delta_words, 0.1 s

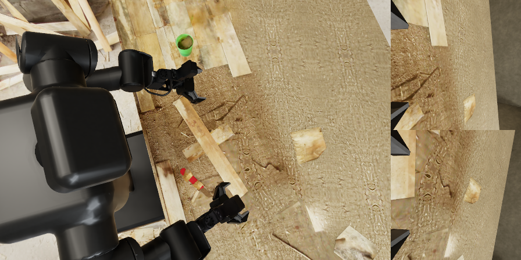R 159 923 -57, 67 64 37, 53 -7 -85, 107. L 38 912 363, 81 58 11, 12 2 -99, 107. Camera 1064, 0 98 20, 100 0 0

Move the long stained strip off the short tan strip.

R left 8 down 5 away 23 tipnear 6 ccw 10 tipleft 1 close 6
